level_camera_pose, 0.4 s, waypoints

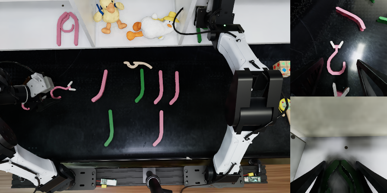R 230 779 514, -2 67 75, 100 1 2, 59. L -315 848 228, 66 70 26, 39 -3 -92, 68. Camera 891, 1 97 24, 100 -1 0
R558695379498567575600501502059 L421712307566570526539497408068

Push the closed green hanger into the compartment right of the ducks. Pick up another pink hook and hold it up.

R558695379498567574600501502057 L420716307565571527540498409068
